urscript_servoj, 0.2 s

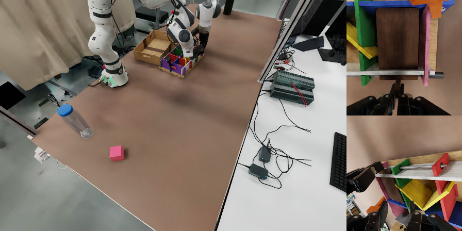R joints 22 16 13 -128 71 139 -6, 404 -84 145, -17 70 -70, -35 -70 -62, 40. L joints -38 37 -11 -97 11 133 131, 465 34 85, 3 1 -100, 8 100 1, 8. Camera 852 -1152 858, -30 50 -81, 88 48 -2
servoj([0.3917, 0.2876, 0.2351, -2.2296, 1.2418, 2.4345, -0.1090]) # right
rq_move(140) # right
servoj([-0.6702, 0.6393, -0.1901, -1.6955, 0.1855, 2.3285, 2.2820]) # left
rq_move(231) # left

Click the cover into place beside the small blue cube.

rq_move(139) # right
servoj([-0.6750, 0.6262, -0.1904, -1.7189, 0.1873, 2.3407, 2.2720]) # left
rq_move(255) # left
